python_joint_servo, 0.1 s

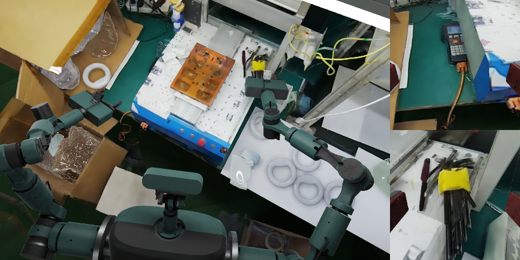R joints 60 70 136 80 39 -37 -78, 691 -274 257, 81 2 -59, 2 -100 0, 78. L joints -113 90 120 -122 83 51 129, 528 336 228, 72 -38 -58, -46 -89 1, 86. Camera 132 -67 1275, 28 4 -96, 13 -99 0
right.servo_j([1.045, 1.218, 2.365, 1.392, 0.685, -0.639, -1.366])
right.gripper.move(0.078)
left.servo_j([-1.976, 1.579, 2.091, -2.133, 1.453, 0.898, 2.259])
left.gripper.move(0.086)

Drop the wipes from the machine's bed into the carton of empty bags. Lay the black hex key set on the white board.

left.servo_j([-1.950, 1.681, 1.920, -1.964, 1.479, 0.754, 2.001])
